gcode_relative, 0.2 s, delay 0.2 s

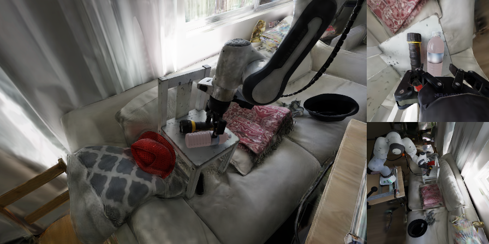R 558 116 313, 12 16 -98, -81 58 0, 79. Camera 273 534 843, 53 -50 -69, -73 -68 -7

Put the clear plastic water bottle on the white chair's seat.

G91 G1 X-6.2 Y-1.7 Z19.7 A0.0 B0.0 C0.0 S80.1
